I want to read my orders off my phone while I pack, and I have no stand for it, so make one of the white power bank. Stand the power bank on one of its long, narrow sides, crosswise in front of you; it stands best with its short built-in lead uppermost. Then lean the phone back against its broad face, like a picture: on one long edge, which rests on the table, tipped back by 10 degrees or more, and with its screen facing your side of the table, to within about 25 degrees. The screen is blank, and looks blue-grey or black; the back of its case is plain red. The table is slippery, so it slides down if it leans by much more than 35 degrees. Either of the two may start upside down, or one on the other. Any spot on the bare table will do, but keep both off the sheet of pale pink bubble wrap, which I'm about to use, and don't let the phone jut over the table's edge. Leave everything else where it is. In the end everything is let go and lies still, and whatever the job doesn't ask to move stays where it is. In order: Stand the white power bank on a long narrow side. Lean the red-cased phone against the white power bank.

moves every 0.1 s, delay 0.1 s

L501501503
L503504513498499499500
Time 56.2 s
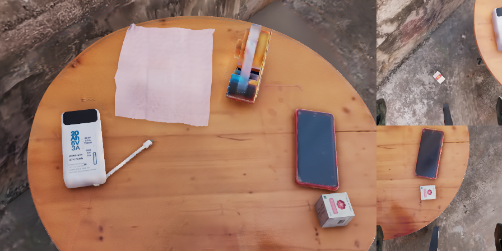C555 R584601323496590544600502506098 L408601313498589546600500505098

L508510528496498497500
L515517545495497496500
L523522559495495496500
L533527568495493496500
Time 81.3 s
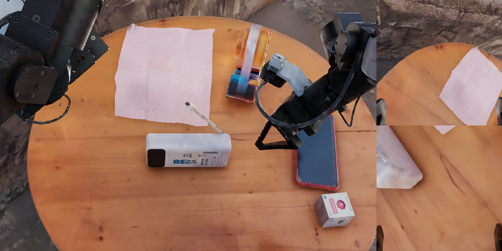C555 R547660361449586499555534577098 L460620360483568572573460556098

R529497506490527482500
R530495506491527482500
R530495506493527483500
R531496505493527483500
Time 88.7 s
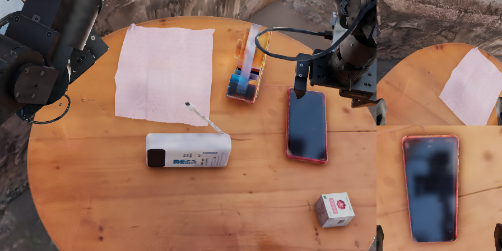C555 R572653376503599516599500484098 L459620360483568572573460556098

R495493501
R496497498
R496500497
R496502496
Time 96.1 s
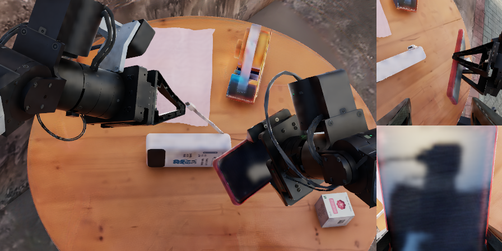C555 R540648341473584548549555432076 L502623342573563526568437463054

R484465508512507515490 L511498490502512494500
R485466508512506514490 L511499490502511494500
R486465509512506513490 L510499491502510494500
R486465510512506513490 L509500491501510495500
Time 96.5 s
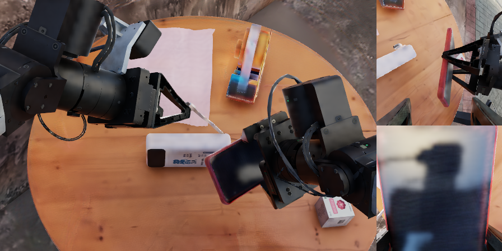C555 R537647340470581550542558430076 L504622341577560522563435457054

R486465509512505513490 L509500490501510495500
R487465509512505512490 L509500491501510495500
R490465510512504511490 L507500492501508495500
R492466512512504509490 L506501494501507496500
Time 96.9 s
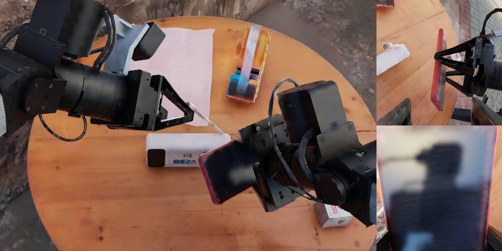C555 R534647339468580551536560429076 L505621339579558518559434454054

R495466513512503508490 L505501495501506497500
R495467513512503508490 L504502495500505497500
R495467513512502507490 L504502495500505497500
R495467513512502507490 L504502496500504498500
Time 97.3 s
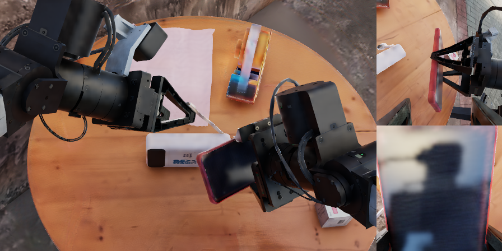C555 R533646339467579552534561429076 L506621339581557517557433452054

R496471512511502506490 L503502497
R497479510508501505490 L502501499
R498488507505501503490
R499495505
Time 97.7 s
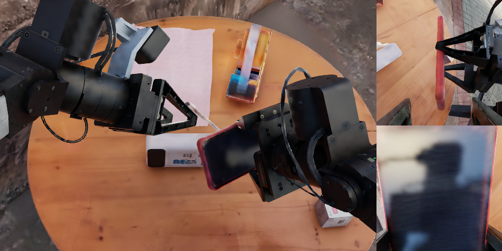C555 R532639341464572559530569434076 L507621338582555514554433450054

R500498503
hold
hold
hold
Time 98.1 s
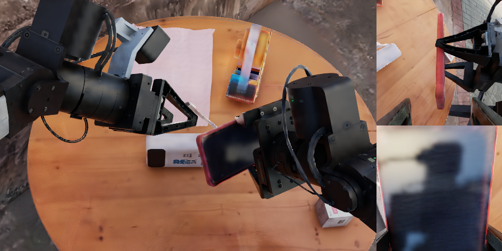C555 R532638342463571560529570435076 L507621338582555514554433450054

L504507497
L509514493500500499500
L514521491
L518519491500501498500
L517508495502500498500
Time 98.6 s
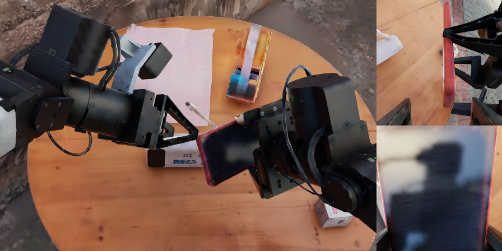C555 R532638342463571560529570435076 L508628335582556512554432451054

L515504500503499498500
L513505501502498498500
L512508501
L511508501
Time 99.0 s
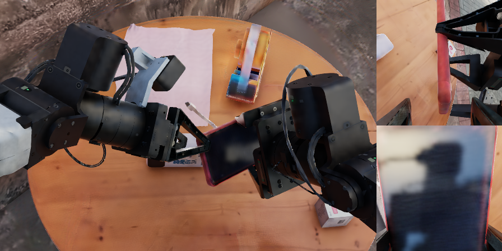C555 R532638342463571560529570435076 L512630334583554512551431449054

L510506502
L510504502
L510504502
L510505502
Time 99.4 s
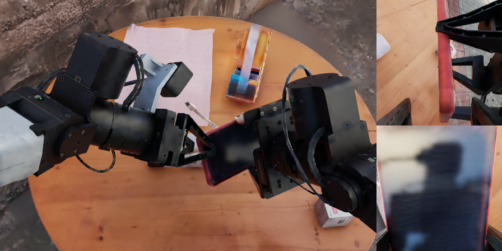C555 R532638342463571560529570435076 L515632334584553512551431449054

L507505502
L505503502
L503500501
L502499501
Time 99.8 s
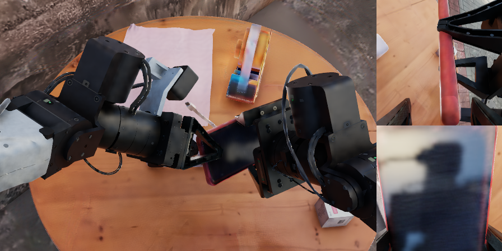C555 R532638342463571560529570435076 L517634334584553512551431449054

L502499500
L502500500
L502500500
hold
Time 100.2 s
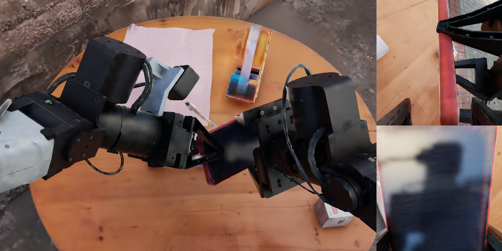C555 R532638342463571560529570435076 L517634334584553513552431449054

hold
hold
hold
hold
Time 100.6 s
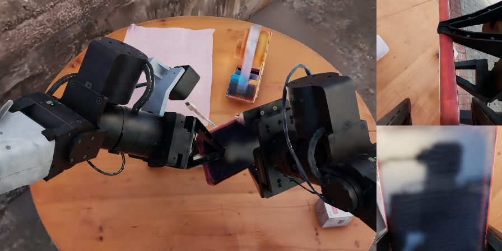C555 R532638342463571560529570435076 L517634334583554513552431450054

L500499500500500500460
L500499499500500500460
L500499499500501500466
L498500501500500501486
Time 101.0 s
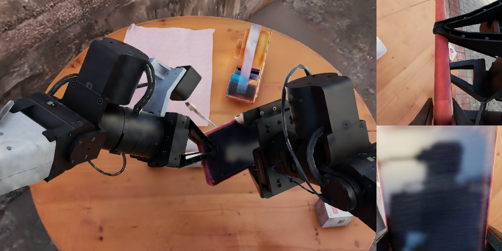C555 R532639342464571560529570435076 L518634334584553513552431449013

L498500501500499501490
L498500500500500501490
L498500500500500501490
R500499499500500500523
R500499499500500500524
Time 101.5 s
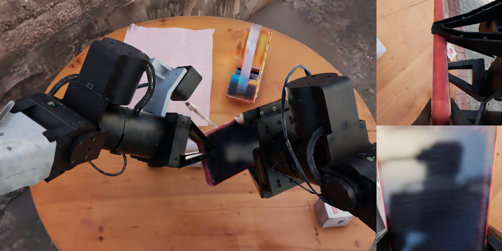C555 R532639342464571560529570435076 L518634334584553513552431449012

R500499499500500500522
R501503497 L503494501502501498490
R501504497 L503494501502501498490
R502504497 L503494501502501498490
R508493489 L503494501502501498490
R514482480 L503494501502501498490
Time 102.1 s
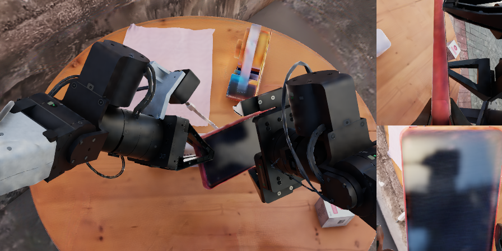C555 R532637343463570561529571436098 L517635333582556513554432451012

R513483480 L502494501502501498490
R518484481498497494500 L496496498505505500490
R523488485497495489500 L490498495508510502490
R530490488498492483500 L483500489511515504490
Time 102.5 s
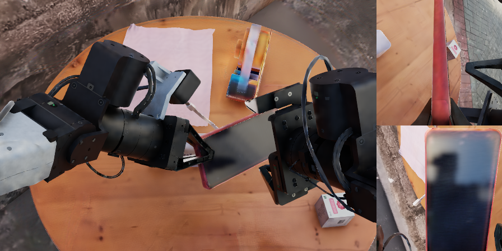C555 R535628339463568564529574439098 L517636333582556512554433448012

R532488489499489481500 L476501485512518505490
R533491491499485478500 L474500483513521504490
R533495492499483476500 L473499480513522503490
R532497491498481474500 L475500482513523502490
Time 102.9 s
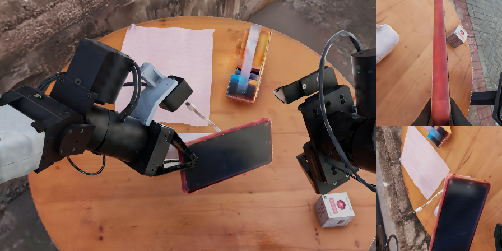C555 R545620339470570564544570444098 L510639332580560507549443434012

R532498490497480474500 L476501485513523500490
R521503490496484481500 L478506491511522499490
R510511490494489487500 L479511498510521497490
R501518490492492493500 L481518505509519496490
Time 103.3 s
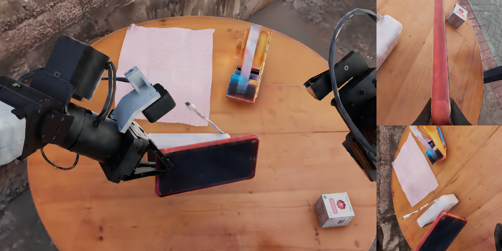C555 R555614339478574564564561453098 L502642331579562500536454419012

R498517491492495496500 L482523509508518495490
R497514494493496497500 L488514504504514495490
R497513495494497498500 L490509503504513493490
R497510496495497499500 L492504501504512492490
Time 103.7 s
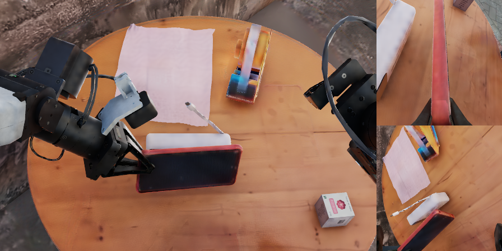C555 R556617337479577560568556453098 L496651336578563495525462411012

R497505497498498500500 L492504502503511491490
R498502498 L494503499500508492490
L494502497499507493490
L496500496498507493490
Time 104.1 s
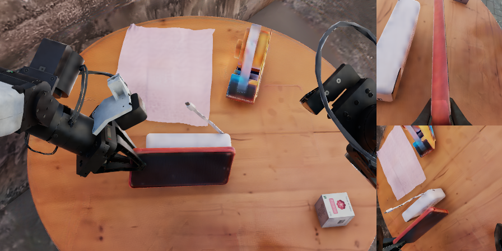C555 R555618337478579557570554453098 L493655340579561493516468407012

L496499496498506492490
L496499496497505492490
L496500495496504493490
L497499495496504493490
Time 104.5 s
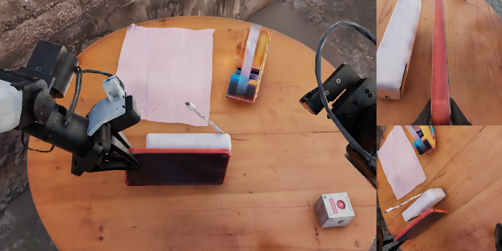C555 R555618337478579557570554453098 L491657341580559492512472405012

L497499495496504493490
L497498495495504493490
L499496494494503493490
L501494492493502494490
